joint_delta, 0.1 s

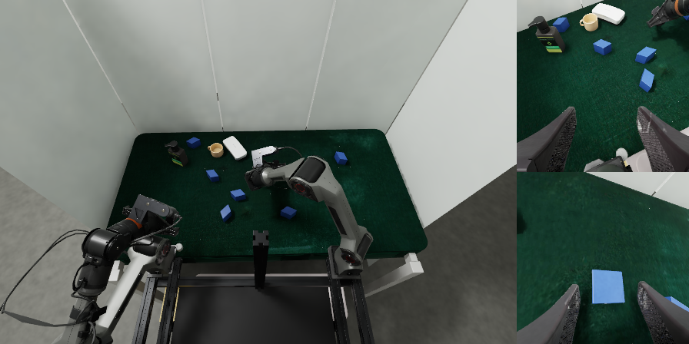R joints 55 129 -72 -71 52 98, 381 -60 58, 71 -28 -65, 0 -92 39, 58. L joints -17 5 -28 -2 70 8, 87 267 237, 70 -22 -68, -37 -92 -9, 61. Camera -242 -12 941, 56 0 -83, 0 -100 0

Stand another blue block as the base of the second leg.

R526434436626553446502 L387617487515470610499
